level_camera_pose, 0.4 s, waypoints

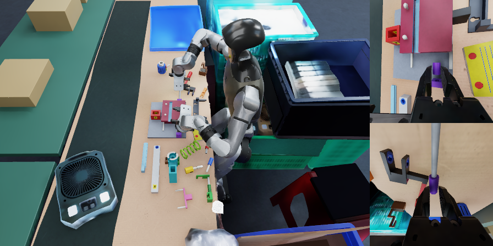R -23 916 980, 1 97 26, -100 1 3, 15. L -23 906 686, -22 84 50, 97 26 0, 15. Camera 948, 0 79 61, 100 0 0
R494729495501597526400501503015 L494726422478584550597526500015

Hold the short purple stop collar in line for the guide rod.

R494729493500597526400500501000 L494726421477584550596526500000
